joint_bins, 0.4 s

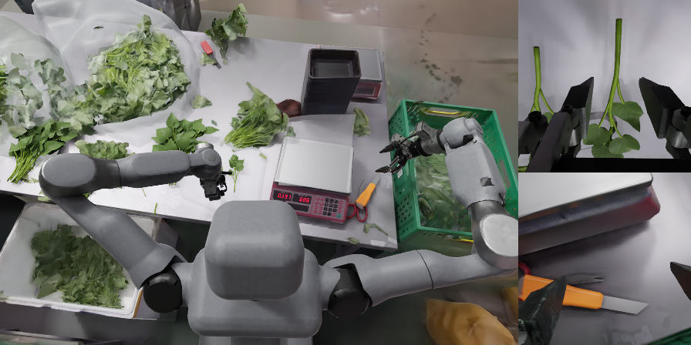R joints -90 -21 48 72 53 -6 -77, 476 -455 139, 17 47 -87, 94 -35 0, 88. L joints 112 49 -76 -121 -2 -10 59, 399 173 40, 17 3 -98, -20 98 0, 41. Camera -86 -6 1095, 47 1 -88, 2 -100 0

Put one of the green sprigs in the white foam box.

128 128 128 128 128 128 128 255 133 131 129 129 132 131 125 87
